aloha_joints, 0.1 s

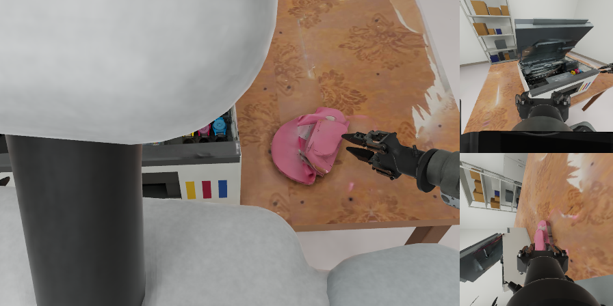R joints 6 19 -88 79 146 -22 -29, 500 -286 89, 54 68 -49, -27 -42 -87, 34. L joints 116 -69 -72 -136 -25 32 32, 299 325 233, 79 -24 -56, -28 -96 2, 89. Camera -119 -109 1028, 52 5 -85, 9 -100 0
[2.030, -1.213, -1.259, -2.379, -0.429, 0.564, 0.563, 1.00, 0.100, 0.327, -1.543, 1.382, 2.551, -0.388, -0.510, 0.38]

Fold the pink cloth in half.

[2.030, -1.213, -1.259, -2.379, -0.429, 0.564, 0.563, 1.00, 0.098, 0.328, -1.545, 1.380, 2.552, -0.388, -0.510, 0.38]
